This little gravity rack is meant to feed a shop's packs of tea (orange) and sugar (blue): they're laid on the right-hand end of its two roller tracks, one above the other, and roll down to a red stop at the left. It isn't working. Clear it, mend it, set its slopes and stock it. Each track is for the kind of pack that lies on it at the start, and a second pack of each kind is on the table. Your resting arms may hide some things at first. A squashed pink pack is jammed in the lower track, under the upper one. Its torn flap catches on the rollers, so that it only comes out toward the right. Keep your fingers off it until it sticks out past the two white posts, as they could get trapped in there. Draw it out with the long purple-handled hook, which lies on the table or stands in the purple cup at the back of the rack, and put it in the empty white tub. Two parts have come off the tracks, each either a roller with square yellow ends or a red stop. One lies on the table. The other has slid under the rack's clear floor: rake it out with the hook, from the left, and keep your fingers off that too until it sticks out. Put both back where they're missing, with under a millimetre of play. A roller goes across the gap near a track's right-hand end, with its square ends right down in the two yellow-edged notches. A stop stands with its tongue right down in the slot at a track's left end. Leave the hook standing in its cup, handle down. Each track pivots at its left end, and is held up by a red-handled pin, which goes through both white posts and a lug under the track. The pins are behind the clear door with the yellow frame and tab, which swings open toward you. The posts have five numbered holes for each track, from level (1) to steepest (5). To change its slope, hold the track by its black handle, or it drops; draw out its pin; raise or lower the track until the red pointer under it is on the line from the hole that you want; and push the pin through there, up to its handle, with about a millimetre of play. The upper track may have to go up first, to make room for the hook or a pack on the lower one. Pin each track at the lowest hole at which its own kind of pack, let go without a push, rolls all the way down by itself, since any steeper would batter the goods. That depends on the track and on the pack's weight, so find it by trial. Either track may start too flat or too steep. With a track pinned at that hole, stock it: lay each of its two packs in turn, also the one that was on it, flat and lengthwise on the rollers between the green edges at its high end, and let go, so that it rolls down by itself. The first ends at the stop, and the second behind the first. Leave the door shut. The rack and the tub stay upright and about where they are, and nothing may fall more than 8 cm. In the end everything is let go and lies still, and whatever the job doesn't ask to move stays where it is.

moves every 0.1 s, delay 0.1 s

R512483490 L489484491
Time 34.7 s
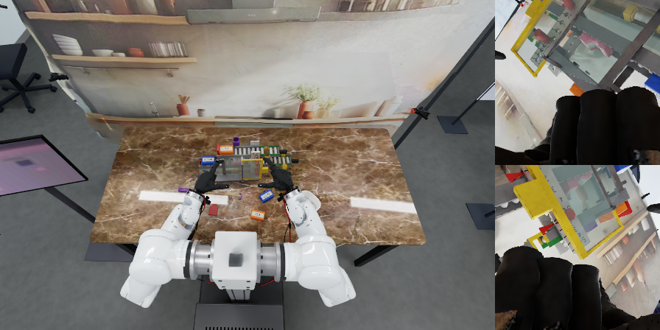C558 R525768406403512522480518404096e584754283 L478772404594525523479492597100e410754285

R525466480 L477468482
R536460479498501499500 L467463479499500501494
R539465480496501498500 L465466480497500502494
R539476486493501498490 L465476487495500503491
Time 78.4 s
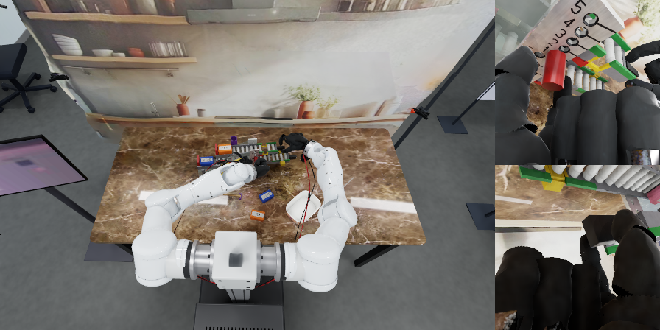C558 R549774449413549492510500400029e587732341 L516778432478548585596526510033e425735352

R499503498500500500469 L500500500500500500465
R501503499499500499493 L500499501500500499488
R500503499499500499493e503497501 L500499501500500499488
R501503499499500499493 L500499501501500500488
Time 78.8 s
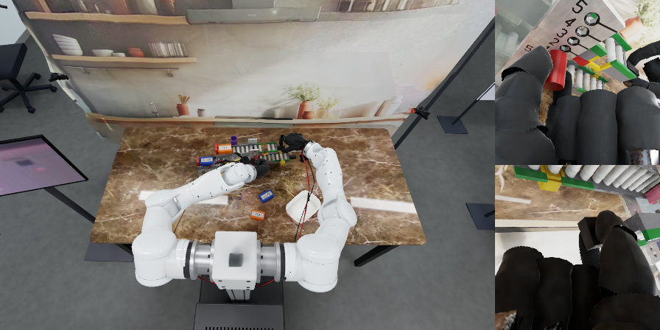C558 R548774449413548491510500400011e587732341 L516778432478548585596526510016e425735352

R501503499
R501503499
R500503499
R501503499
R501503499
R501502499
R501502499
R501503499
R501503499
R500502499
R501502499
R501503499
R501503499
R500500499500500499493
R500497499500500497493
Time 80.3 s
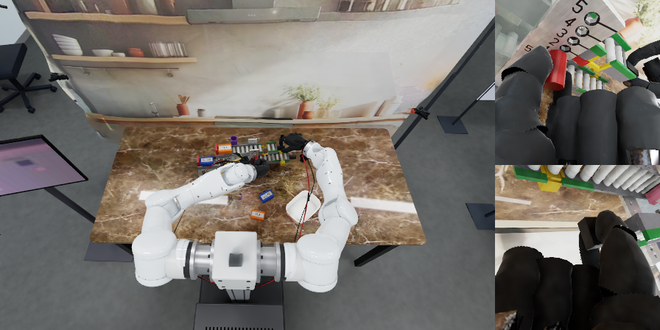C558 R548774449413549491510500400011e587731341 L516779432478548585596526510016e425735352

R500497499
hold
L502500485
L504500471
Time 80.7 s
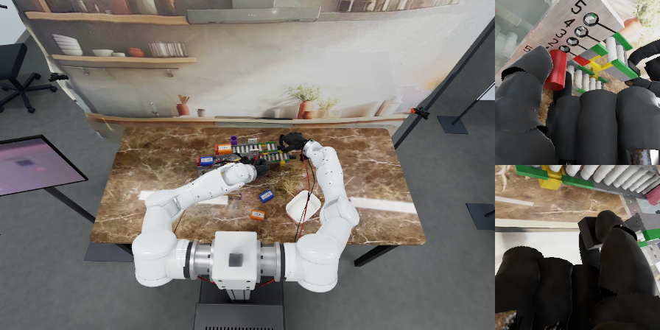C558 R548773449414551491510500400011e588731341 L516778430478547585596527511016e425735352

L504501478
L504502479
L504502477
L505502475
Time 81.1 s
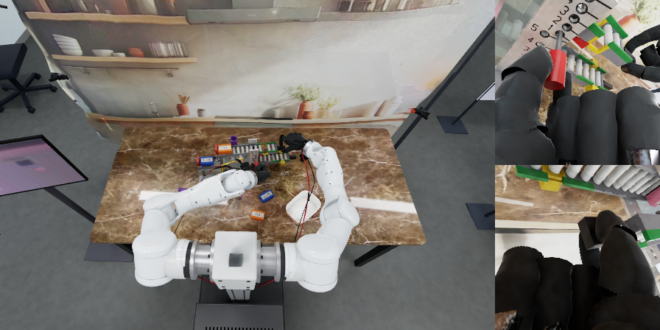C558 R548774449415551491510499401011e588731341 L517778422478546586596526511016e423738349

L503503484
L502504486
L501505486
L501505486e496499499
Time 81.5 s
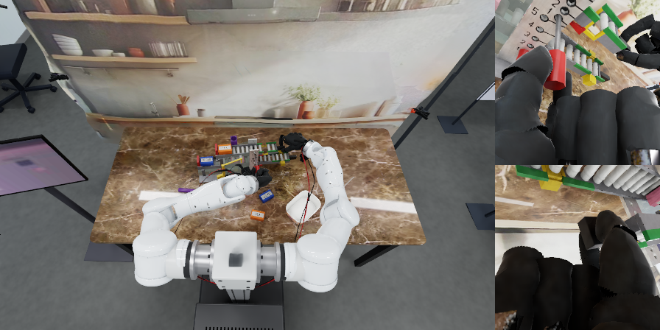C558 R548774449414551491510499401011e588731341 L518777416478546586596525511016e422739347

L500505488e496498500
L500505489
L500505490
L500505489
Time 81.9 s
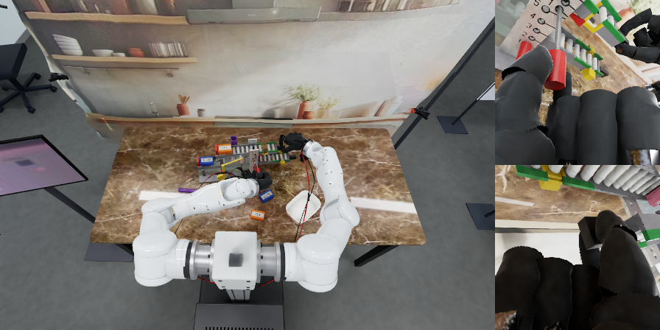C558 R548774449414551491510499401011e588731341 L519777413478547586596525511016e421740346

L500505490
L499506493
L499506495
L499505496
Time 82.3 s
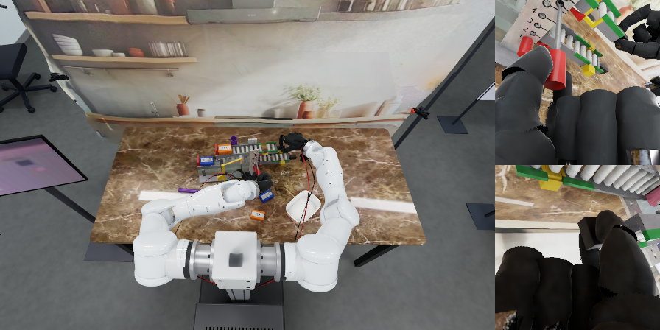C558 R548774449414551491510499401011e588731341 L519777411478547586596525510016e421740346

L499505496
L499505497
L499505497
L499505497
L499505497
L499505497
L499504498
L499503499
L499502499
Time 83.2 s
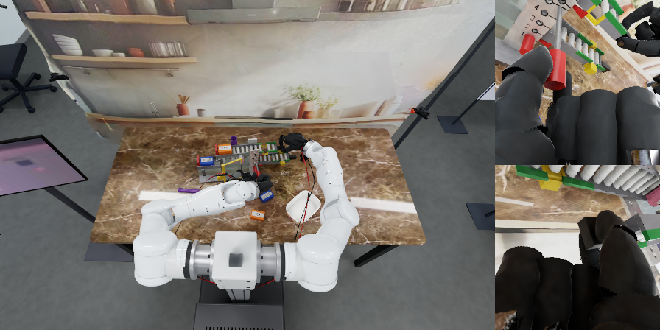C558 R548774449414551491510499401011e589731341 L519778411478547585596526510015e421740346

hold
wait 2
R499489500501500496493 L498494500
R498478500501500492493 L497488500502501500490
R497472499502500491493 L497482502504501500490
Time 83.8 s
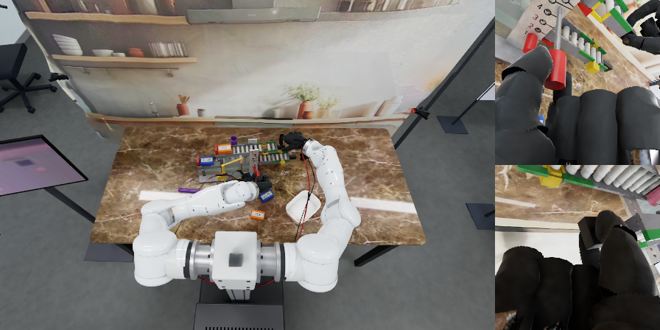C558 R547770449417556491510499400010e590730340 L518777410478547586596526510015e420740346

R496471499502499490493 L497482502504501500490
R494472499502499490493 L498482502504501500490
R493472500502500490493 L497482502504500500490
R492473499502500490493 L497481502503500500490e493488508
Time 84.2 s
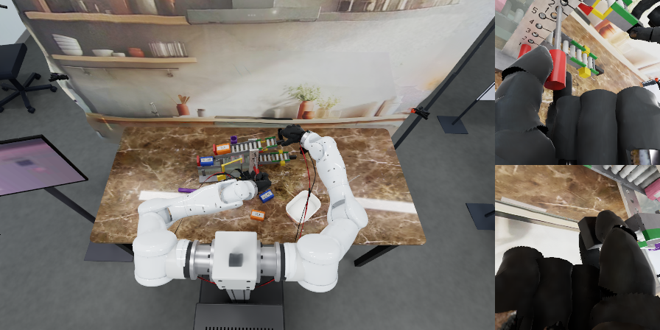C558 R546759448426567492510499400010e594727339 L517771410479543588596526510015e418738347

R491473499502499489493 L497481502503501500490e493487509
R494484499502499494493 L498487502504501500490
R498495499 L500495501
R500501500
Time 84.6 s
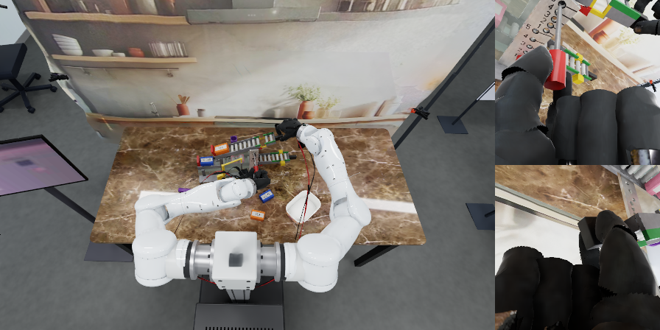C558 R543751448432573493510500401010e596724340 L516766411480541589596526510015e416735348

hold
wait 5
R500502500 L500499501498501500490
R501503500 L500499502496503500490
R501503500 L499499503
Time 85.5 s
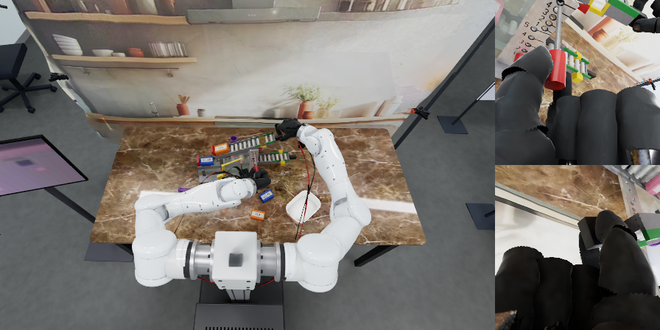C558 R543752448432573493510500401010e596724340 L517766410482542589596526508015e416735348

R500502500 L497499504
L498500505
L498500508
L497499508
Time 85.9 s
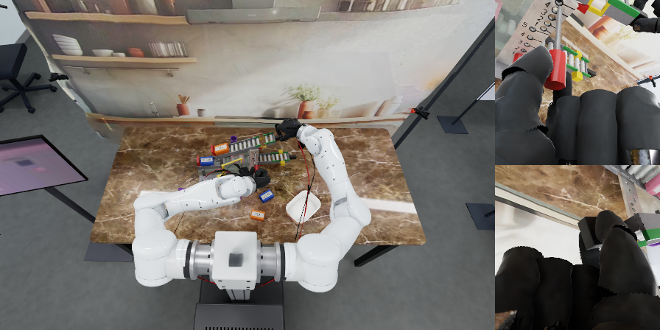C558 R544752448432573493510500401010e596724340 L516766412482543588596526507015e415733350

L498499508
L498499508e499490507
L498499509e499489508
L498499506
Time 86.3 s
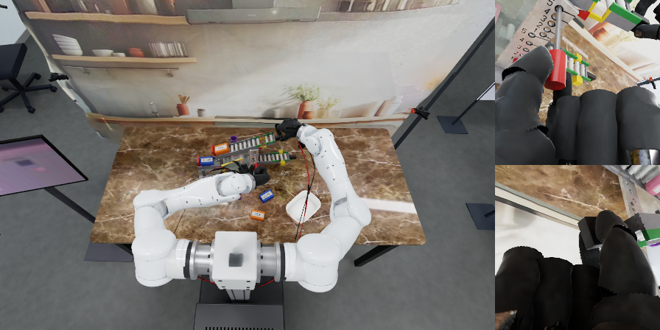C558 R544752448432573493510500401010e596724340 L516766415482543588596526507015e415731351

L499500503
hold
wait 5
L498499508
L497498515
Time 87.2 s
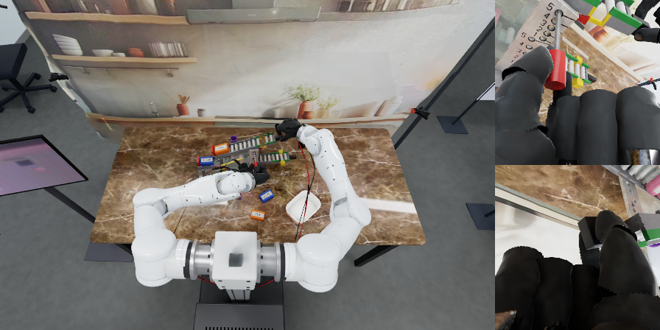C558 R544752448432573493510500401010e596724340 L516766417482544588596526506015e416730353

L496498521
L496498522
L497499515
L497499513
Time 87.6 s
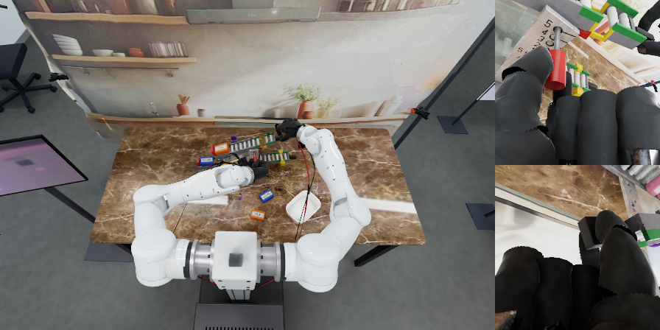C558 R544752448432573493510500401010e596724340 L515766424483544588596526506015e416728354

L497499513
L497498513
L498498511
L498498510
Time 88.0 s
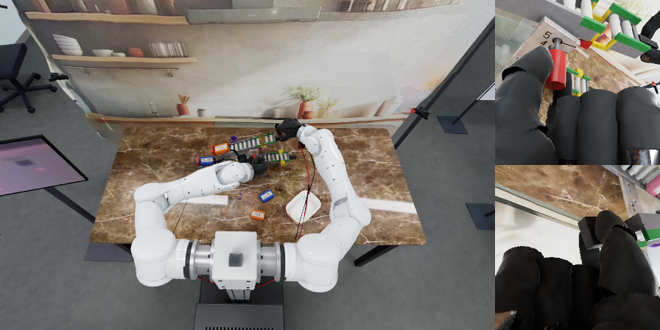C558 R544752448432573493510500401010e596724340 L515766428483544588596526506015e417726356

L498498510
L497498510
L497498510
L498498508
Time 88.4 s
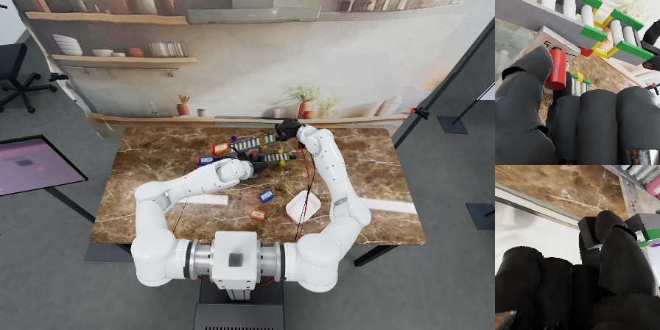C558 R544752448432573493510500401010e596724340 L514766431483544588596526506015e418726356

L498498505
L498498503
L499498503
L499498503
L498498502
L498498502
L498498502
L498498502
L498498502
L499498502
L499498502
L499498502
L499498502
R500500500500500500528 L499498502501499500525
R500500500500500500528 L499498502501499500525
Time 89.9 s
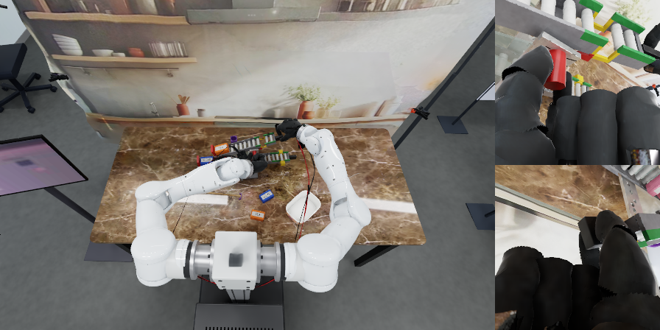C558 R544752448432573493510500401014e596724340 L514766432482544588596526506017e418725357

R500500500500500500516 L499498501501499500515
L501504497
L502504496
L502504496
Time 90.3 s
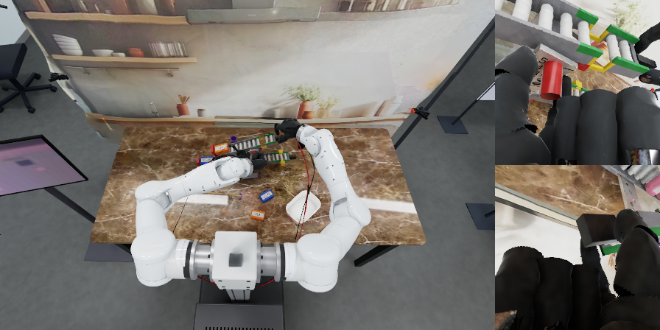C558 R543752448432573493510500401031e596724340 L513764433481542589596526508033e418725356

L502505496
R507494501 L504501489
R511489501 L505498483
R512487502 L506498482
R509489502 L505500484
R508491502 L505501486
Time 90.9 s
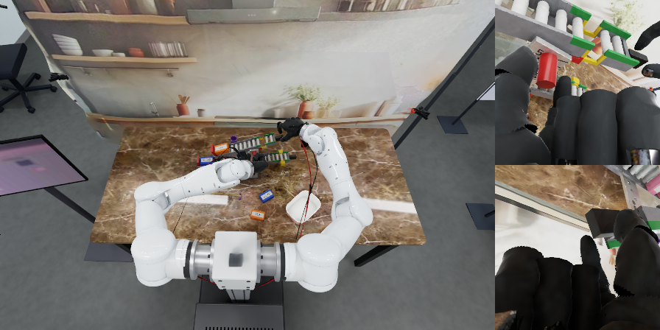C558 R547749448432573493510500401031e597723340 L514762429481541589596526509033e418726356

R507492502 L505502488
R506492502 L504502489
R506492502 L503502489
R506492502 L504501488
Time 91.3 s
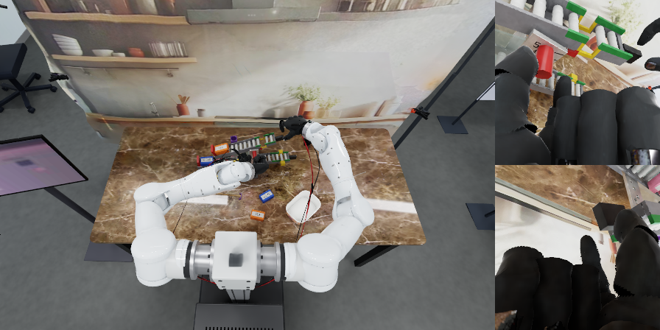C558 R549746449432573493510500401031e598722340 L515760426481541589596526509033e417726356

R505494501 L503502490e498496502
R503497501 L503504493e499496502
R501498501 L502503496
R500498501 L502504496
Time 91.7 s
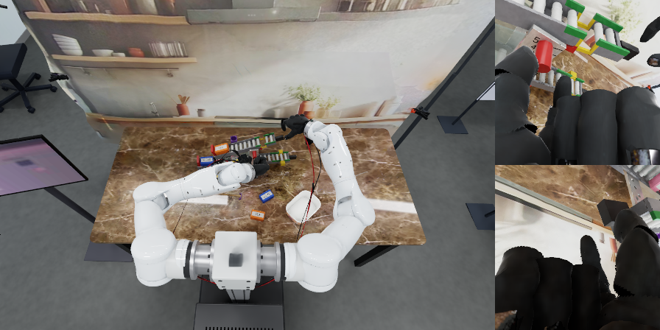C558 R550745449432573493510500401031e598721340 L515760424481542589596526509033e417725356

L502504496
L502504496
L502504496
L502504496
L502503496
L502502497
L501502498
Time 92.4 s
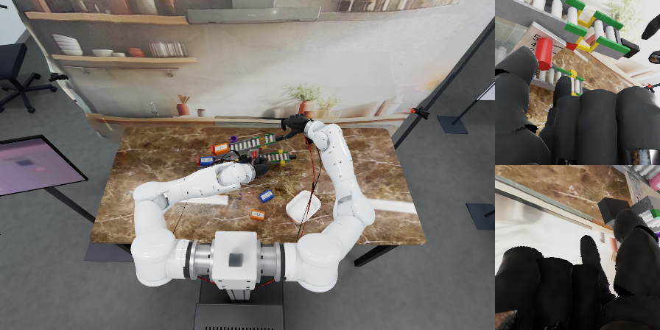C558 R550745449432573493510500401031e598721340 L515760424481542589596526508033e417725356

L501502498
L501502498
L501502498
L501502498
L501502499
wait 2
